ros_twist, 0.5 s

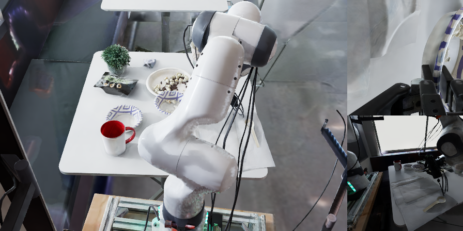R 527 38 69, -27 75 -61, -21 57 79, 13. Camera -565 -30 1063, 71 8 -70, 13 -99 1

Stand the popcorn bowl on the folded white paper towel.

twist: {linear: {x: 0.001, y: 0.000, z: 0.001}, angular: {x: -0.01, y: -0.01, z: 0.00}}
gripper: {position: 0.014}
